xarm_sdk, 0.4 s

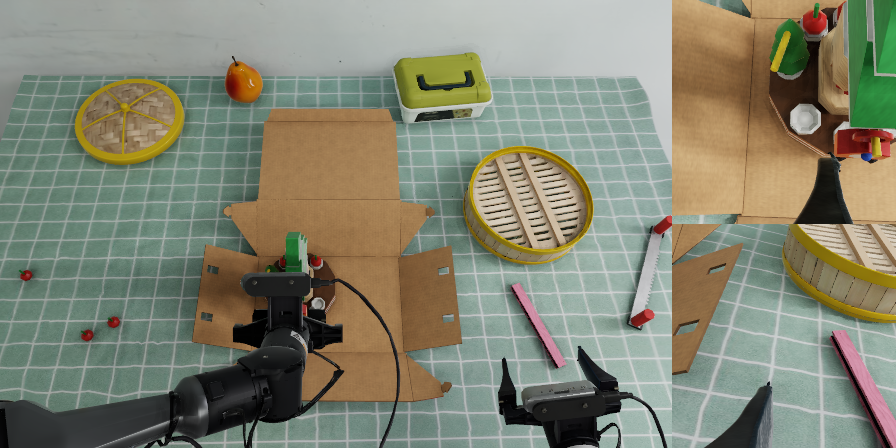R 171 -301 112, 92 -1 -39, 8 -97 21, 100. L 240 57 121, 59 -1 -81, -1 -100 1, 47. Camera 0 -3 851, 47 0 -88, 0 -100 0
right.set_servo_cartesian([171.0, -301.0, 112.1, 151.9, -63.6, 30.1])
right.set_gripper_position(850)
left.set_servo_cartesian([240.1, 57.5, 121.3, 179.6, -36.3, -0.2])
left.set_gripper_position(398)

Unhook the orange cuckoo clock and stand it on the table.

right.set_servo_cartesian([171.1, -301.0, 112.2, 151.8, -63.6, 30.1])
left.set_servo_cartesian([234.3, 56.8, 103.0, 180.2, -36.1, -1.1])
left.set_gripper_position(393)
